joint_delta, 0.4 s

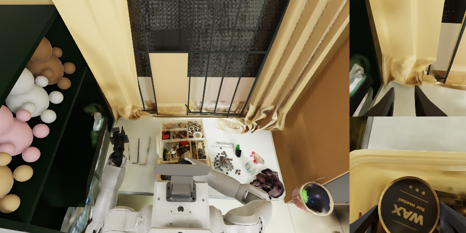R joints -25 -32 64 110 6 -45 53, 351 90 69, -8 55 -83, 99 14 -1, 68. L joints -13 29 8 -127 37 31 -23, 555 366 332, 98 14 -16, 14 -99 0, 23. Camera -89 -1 1424, 56 3 -83, 2 -100 -2

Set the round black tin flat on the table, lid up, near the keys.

R508505489500514502510483 L500500500500500500500501
